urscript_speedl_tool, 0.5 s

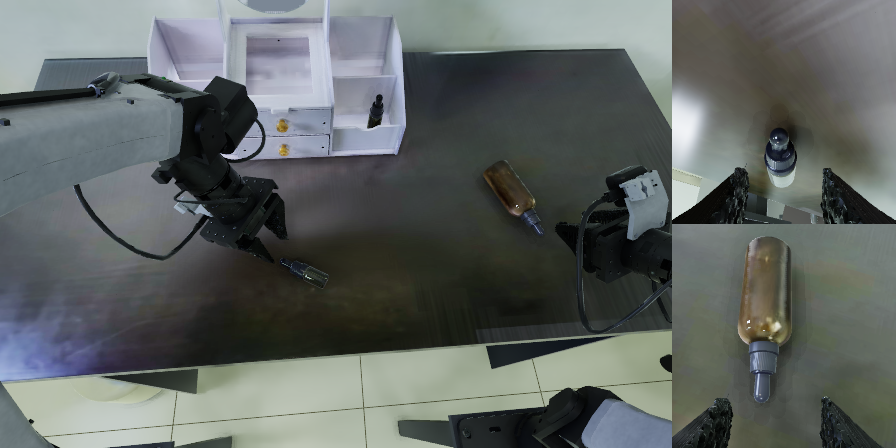R 370 485 247, -28 67 69, 92 -3 40, 45. L -66 516 219, 45 86 -23, 46 0 89, 38. Camera 567, 4 90 44, 100 -5 0

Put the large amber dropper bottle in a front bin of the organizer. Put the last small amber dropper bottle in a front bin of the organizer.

speedl(in_tool([0.000, 0.000, 0.000, 0.00, 0.01, 0.01]), a=5) # right
rq_move(129) # right
speedl(in_tool([0.002, -0.003, 0.001, 0.01, 0.02, -0.01]), a=5) # left
rq_move(148) # left
